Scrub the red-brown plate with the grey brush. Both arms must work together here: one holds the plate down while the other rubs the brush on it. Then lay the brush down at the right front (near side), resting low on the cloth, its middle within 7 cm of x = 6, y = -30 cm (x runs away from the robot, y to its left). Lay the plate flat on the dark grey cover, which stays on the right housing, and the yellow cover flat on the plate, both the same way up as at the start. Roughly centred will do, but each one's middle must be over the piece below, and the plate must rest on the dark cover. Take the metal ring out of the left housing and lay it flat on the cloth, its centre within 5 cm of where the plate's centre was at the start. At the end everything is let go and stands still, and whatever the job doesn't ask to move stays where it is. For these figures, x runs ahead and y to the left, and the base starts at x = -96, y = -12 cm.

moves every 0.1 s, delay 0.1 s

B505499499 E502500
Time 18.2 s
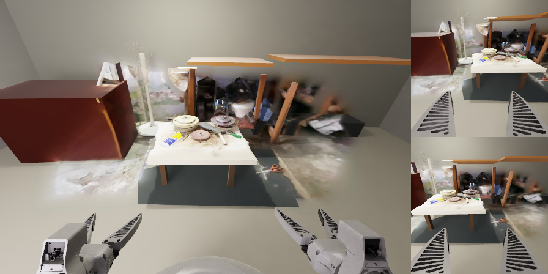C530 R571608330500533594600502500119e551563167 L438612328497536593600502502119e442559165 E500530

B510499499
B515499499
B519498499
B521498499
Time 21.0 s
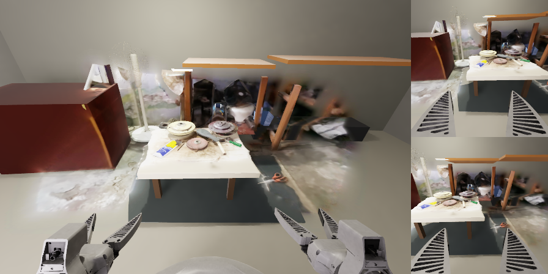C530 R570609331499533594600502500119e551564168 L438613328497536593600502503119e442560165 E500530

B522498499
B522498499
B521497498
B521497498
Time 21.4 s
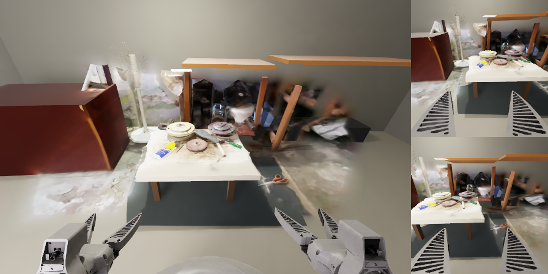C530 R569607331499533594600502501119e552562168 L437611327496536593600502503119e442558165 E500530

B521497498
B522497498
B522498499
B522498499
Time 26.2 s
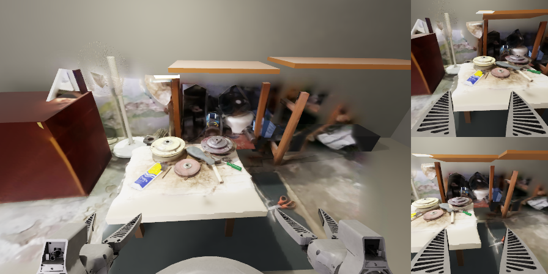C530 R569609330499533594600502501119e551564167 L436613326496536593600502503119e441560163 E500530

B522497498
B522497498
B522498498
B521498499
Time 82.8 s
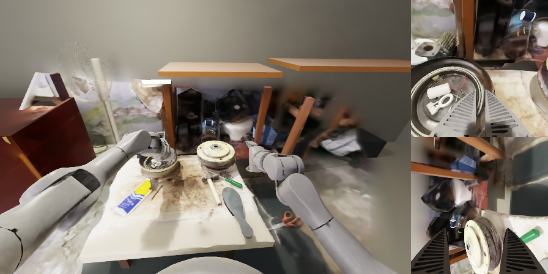C530 R553622416494551586503586449119e579606265 L453649445506572570599490502015e422563310 E500530

L502510504
L502506501
L501503500
L501501500500500500485
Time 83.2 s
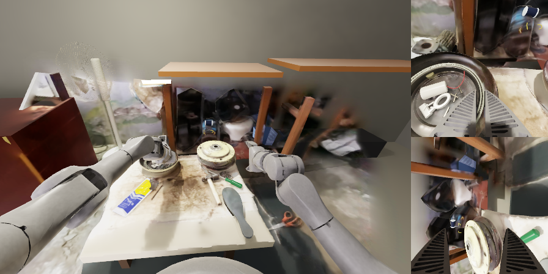C530 R553622416494551586503586449119e579606265 L453655446506571570599490502015e426562312 E500530

L501501500500500501485
L501500500500500500492
L501500500500500500492
L500500500500500500492
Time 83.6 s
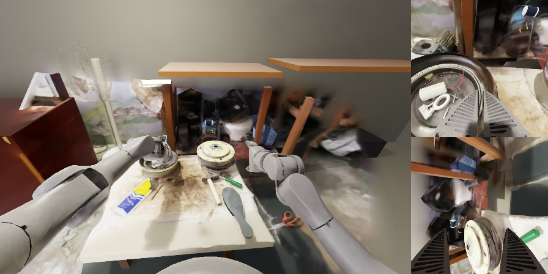C530 R553622416494551586503586449119e579606265 L454655446505571570600490502008e426562312 E500530

L500496500
L501491499501501501492
L501482500501502502492
L499478500500502502493
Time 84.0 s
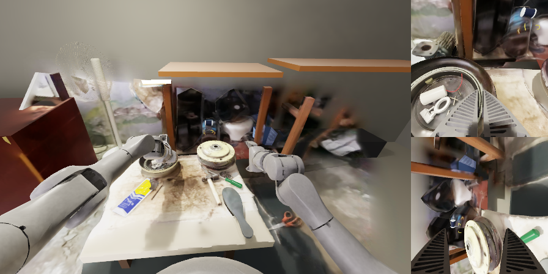C530 R553622416494551586503586449119e579606265 L454653446505571570600492501007e425562311 E500530

L498469501500502502493
L498462502
L498466503501501501493
L499472502
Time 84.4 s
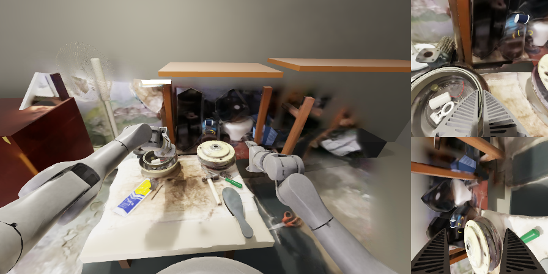C530 R553622416494551586503586449119e579606265 L454642446506572569600494498007e421560311 E500530

L499483502e497501498
L499492502
L503501499
L502500499
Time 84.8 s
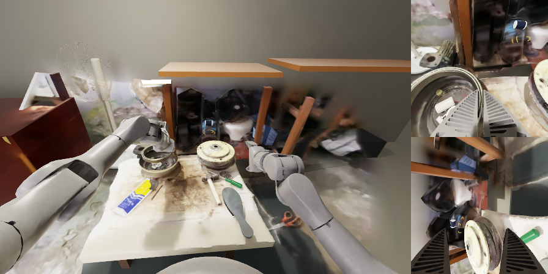C530 R553622416494551586503586449119e579606265 L453637446505571570600495498007e420559311 E500530

hold
hold
L500498501
L500498501
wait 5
L506499492501502501493
L514499484501505501493
L520503474500507500493
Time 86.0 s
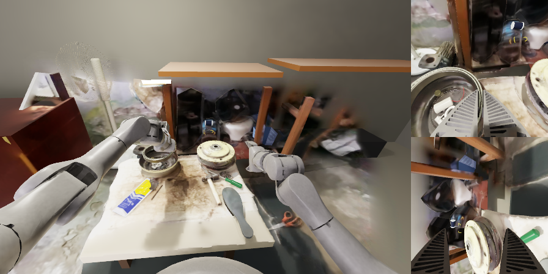C530 R553622416494551586503586449119e579606265 L456636445507571571600495495007e419561309 E500530

L521503470500507500493
L519504472500506501493
L519505472500506501493
L521504471500507501493
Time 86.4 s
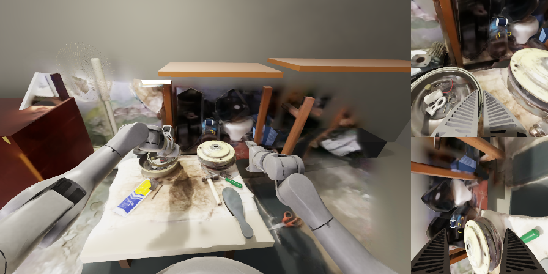C530 R553622416494551586503586449119e579606265 L464636434513570570599496486007e414567303 E500530

L520504472499507501493
L520503472499506501493
L521502471500507501493
L522503472500507500493
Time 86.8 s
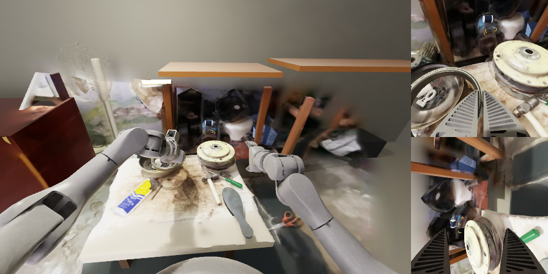C530 R553622416494551586503586449119e579606265 L473636424518570569597497477007e411572298 E500530

L520505472500506500493
L522506470500506501493
L519507474500506501493
L517515477500504500493
